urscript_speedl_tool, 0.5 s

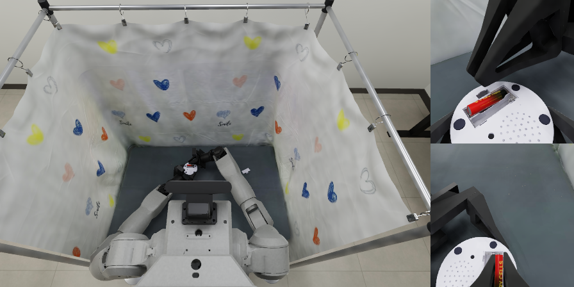R -131 1312 656, -87 49 -3, -2 3 100, 7. L -135 1354 628, 61 25 75, 78 -2 -62, 85. Camera 1385, 1 86 52, 100 -2 0

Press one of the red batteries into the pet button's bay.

speedl(in_tool([-0.012, -0.001, 0.014, 0.00, 0.00, 0.00]), a=5) # right
rq_move(236) # right
speedl(in_tool([0.000, 0.000, 0.000, 0.00, 0.00, 0.00]), a=5) # left
rq_move(128) # left
